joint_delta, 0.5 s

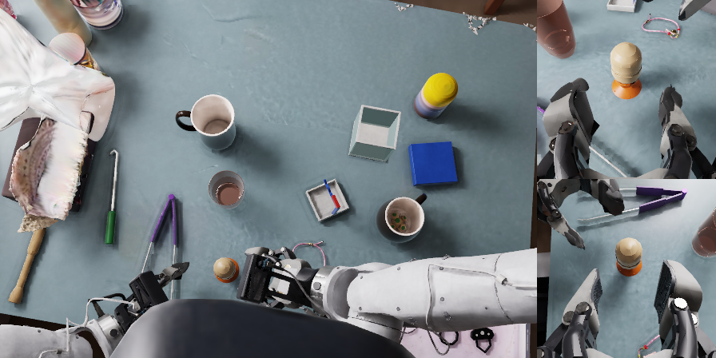R joints 13 -65 -60 -118 -14 13 -17, 240 39 115, 7 83 -56, 100 -9 0, 55. L joints 61 -27 16 -108 46 28 39, 205 127 69, 65 -70 -30, -73 -69 1, 65. Camera 189 -6 1039, 23 4 -97, 17 -99 0

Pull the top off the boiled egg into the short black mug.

R464474513534505509499499 L497463491533493497494501
